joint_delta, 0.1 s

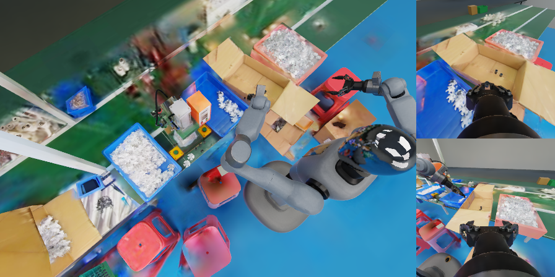R joints -128 52 109 122 50 -34 -51, 300 -457 257, 76 30 -57, 37 -93 -1, 103. L joints -44 -69 84 -93 -120 30 -22, 567 -114 169, 41 -45 -79, -74 -67 0, 18. Camera 261 526 1373, 22 -19 -96, -65 -76 0

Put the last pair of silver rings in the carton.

L534408493592508498515482
